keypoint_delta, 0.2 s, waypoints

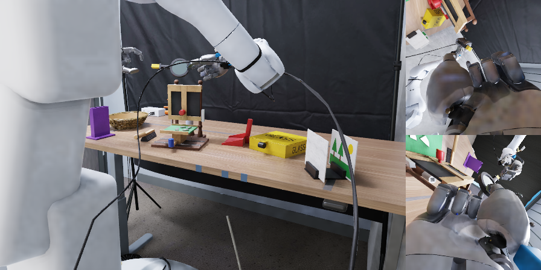R -61 21 1260, -96 25 -13, 1 -42 -91, 10, tips -42 -157 231, -40 -172 231, -20 -146 137, 1 -147 132, 19 -153 122. L -251 12 1234, 90 43 8, 39 -86 33, 37, tips -37 147 234, -35 192 234, -8 146 136, 12 148 131, 31 154 121. Camera 336, 0 23 97, 100 -1 0

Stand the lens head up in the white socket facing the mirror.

R497465523516536491514546508t500500500i500500500 L504504489492529496472531503t500500500i500500500m500500500r500500500
